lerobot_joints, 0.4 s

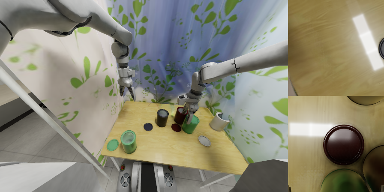R joints 53 -52 -146 -110 42 -41 45, 321 -309 171, 0 -3 -100, 100 -9 0, 94. L joints -56 2 154 -59 -133 70 -22, 417 149 304, 0 0 -100, -50 -87 0, 119. Base. Camera -114 26 696, 81 -1 -58, -1 -100 0
{"right_j1.pos": 52.6, "right_j2.pos": -52.3, "right_j3.pos": -146.3, "right_j4.pos": -109.8, "right_j5.pos": 41.9, "right_j6.pos": -41.1, "right_j7.pos": 45.4, "right_grip.pos": 78, "left_j1.pos": -55.6, "left_j2.pos": 2.3, "left_j3.pos": 153.8, "left_j4.pos": -59.0, "left_j5.pos": -132.6, "left_j6.pos": 69.9, "left_j7.pos": -22.4, "left_grip.pos": 99, "forward.pos": 0.0, "left.pos": 0.0, "turn_left.pos": 0.0}

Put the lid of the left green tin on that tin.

{"right_j1.pos": 49.2, "right_j2.pos": -41.1, "right_j3.pos": -138.8, "right_j4.pos": -120.3, "right_j5.pos": 32.6, "right_j6.pos": -39.6, "right_j7.pos": 47.4, "right_grip.pos": 80, "left_j1.pos": -55.6, "left_j2.pos": 2.3, "left_j3.pos": 153.8, "left_j4.pos": -59.0, "left_j5.pos": -132.6, "left_j6.pos": 69.9, "left_j7.pos": -22.4, "left_grip.pos": 99, "forward.pos": 0.0, "left.pos": 0.0, "turn_left.pos": 0.0}
